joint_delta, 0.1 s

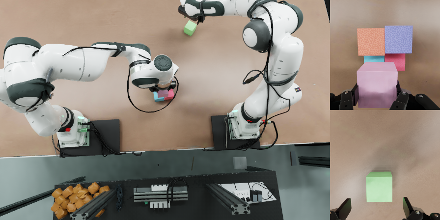R joints 17 32 9 -100 -6 132 -115, 598 -238 116, 0 0 -100, 57 82 0, 89. L joints -57 13 -21 -120 7 131 -89, 125 -31 181, 0 0 -100, 9 -100 0, 59. Camera -200 -25 1242, 20 -1 -98, -5 -100 0

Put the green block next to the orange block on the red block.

R500500500500500500500501 L502460494452482514489461
